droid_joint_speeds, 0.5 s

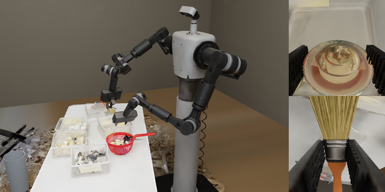R joints -34 87 33 -74 30 115 -57, 531 -182 126, 12 -31 -94, 96 27 3, 23. L joints -108 -94 140 -92 -33 69 35, 496 -12 66, 9 -68 -73, -100 -8 -5, 58. Camera 944 1676 893, -32 -88 -34, -94 34 0

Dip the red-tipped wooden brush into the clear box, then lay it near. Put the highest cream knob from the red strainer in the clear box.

[-0.40, -0.43, 0.24, -0.87, 0.30, 0.18, 0.28, 1.00, -0.25, -0.13, 0.07, 0.40, -0.19, 0.11, 0.23, 0.51]
